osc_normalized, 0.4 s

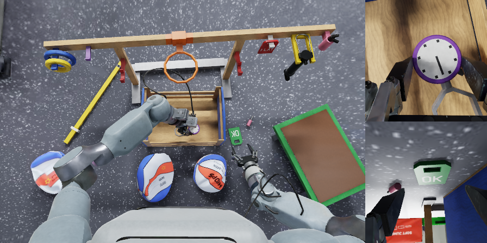R 316 -274 49, 75 14 -64, -18 98 0, 74. L 399 -52 63, -8 -49 -87, -99 16 0, 54. Camera 155 -8 1213, 24 1 -97, 0 -100 -1

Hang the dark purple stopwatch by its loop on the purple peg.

[0.000, 0.000, 0.000, 0.000, 0.000, 0.000, -0.46, 0.000, 0.004, 0.017, 0.002, -0.005, -0.004, 0.21]
